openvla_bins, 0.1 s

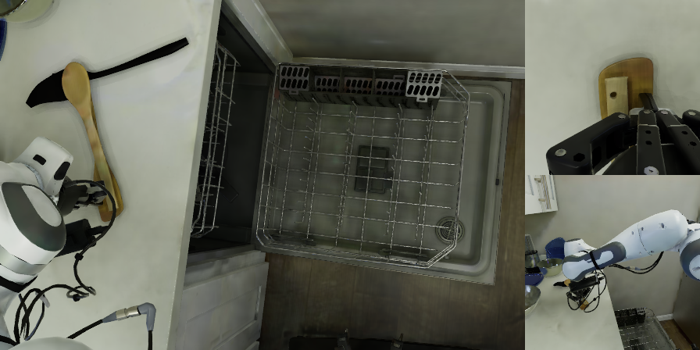R -311 46 948, 25 9 96, -93 29 22, 0. Camera 856, -25 -9 -96

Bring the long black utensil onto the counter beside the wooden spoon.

131 127 127 128 128 128 0
